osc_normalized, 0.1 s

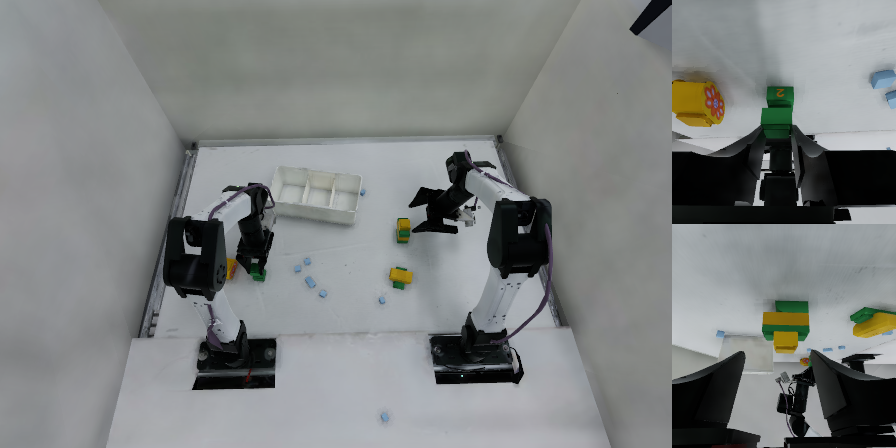R 365 -201 85, 4 36 -93, -100 3 -4, 81. L 228 272 54, -19 3 -98, -13 -99 0, 31. Camera -172 40 961, 51 0 -86, -2 -100 -1

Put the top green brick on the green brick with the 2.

[-0.002, 0.000, -0.002, 0.000, 0.000, 0.000, -0.72, 0.000, 0.000, 0.000, 0.000, 0.000, 0.000, 1.00]
